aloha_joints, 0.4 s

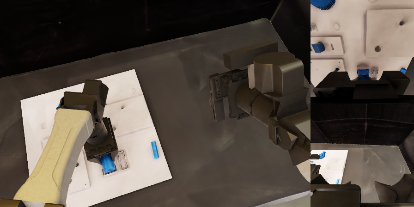R joints 0 72 71 -41 0 0, 339 -252 223, 75 0 -66, -1 -100 0, 74. L joints -25 131 111 -73 1 -24, 347 67 42, -5 0 -100, -2 -100 0, 29. Camera 139 -5 766, 41 -14 -90, -33 -94 0
[-0.433, 2.280, 1.940, -1.274, 0.019, -0.411, 0.39, -0.008, 1.261, 1.247, -0.708, 0.000, 0.001, 1.00]

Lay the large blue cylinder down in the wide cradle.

[-0.434, 2.288, 1.910, -1.241, 0.010, -0.413, 0.00, -0.008, 1.261, 1.247, -0.708, 0.000, 0.001, 1.00]
